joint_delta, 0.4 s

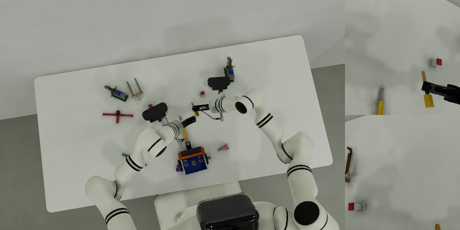R joints 51 107 -102 -59 57 68 27, 436 -62 74, 22 44 -87, -4 -89 -46, 8. L joints -53 -102 115 88 -55 -74 -70, 384 -18 165, 24 -45 -86, 7 -87 48, 24. Camera 222 81 1385, 16 -3 -99, -25 -97 -1

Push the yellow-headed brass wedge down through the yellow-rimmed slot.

R500504541503507530645492 L500500500500500500500501
